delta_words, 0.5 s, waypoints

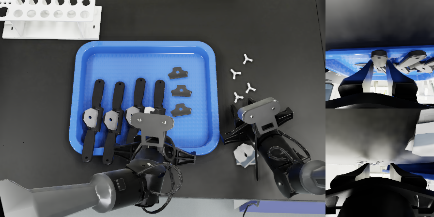R 187 827 314, -28 49 83, -94 5 -35, 37. L -17 805 230, 8 78 62, -99 2 10, 23. Camera 846, 0 94 35, 100 0 0

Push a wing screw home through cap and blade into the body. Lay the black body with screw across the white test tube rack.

R left 3 up 16 away 5 tipaway 5 tipleft 2 open 1 L right 0 close 23
